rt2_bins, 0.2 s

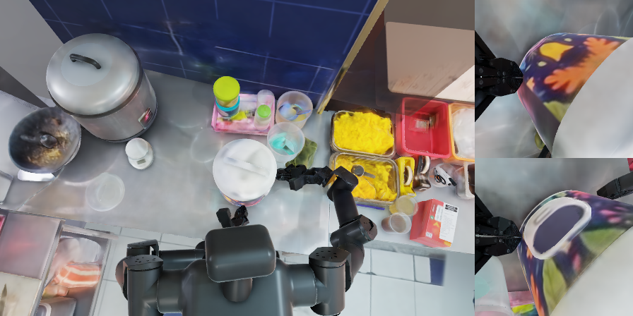R 445 -198 52, 25 69 -68, 85 18 49, 0. L 284 -43 60, 68 -27 -68, 4 -91 41, 0. Camera 67 3 1452, 31 -2 -95, -3 -100 1

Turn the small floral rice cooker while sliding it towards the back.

0 127 131 131 128 128 128 255 132 129 132 128 129 128 255
